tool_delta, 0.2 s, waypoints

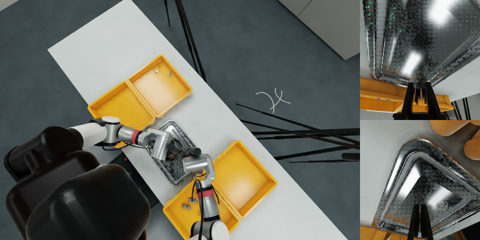R 37 963 -41, 0 100 0, -35 0 -94, 3. L -29 925 -16, 3 100 -2, 35 1 94, 18. Camera 1019, 0 98 18, 100 0 0

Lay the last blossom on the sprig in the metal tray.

R500500500500500500497 L493499511500500500495
